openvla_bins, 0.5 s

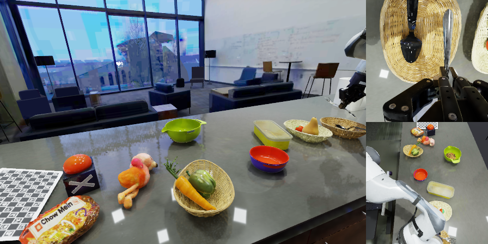R 805 -80 890, -17 84 51, -98 -12 -13, 7. Camera 421, -5 -94 -35

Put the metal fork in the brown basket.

129 179 147 129 125 128 0
